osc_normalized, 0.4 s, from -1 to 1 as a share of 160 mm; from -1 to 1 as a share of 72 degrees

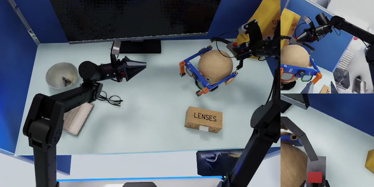R 545 -414 204, 61 37 -70, 50 -86 -2, 22. L 423 -24 261, 5 -98 21, -88 5 47, 22. Camera -4 -5 864, 46 -1 -89, -2 -100 0

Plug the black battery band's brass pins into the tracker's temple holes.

[0.006, -0.002, -0.045, 0.004, 0.003, -0.005, 1.00, 0.000, 0.000, 0.000, 0.000, 0.000, 0.000, 0.49]
